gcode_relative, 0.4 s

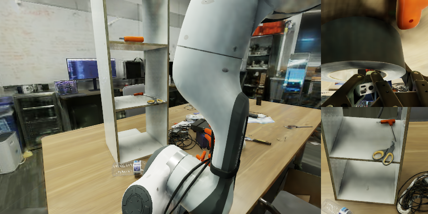R 398 95 42, 30 -68 -67, 91 41 -1, 35. Camera 91 430 519, 76 -59 -27, -61 -79 -1

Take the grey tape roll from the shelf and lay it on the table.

G91 G1 X0.2 Y-0.1 Z2.9 A-0.1 B0.1 C0.1 S57.5
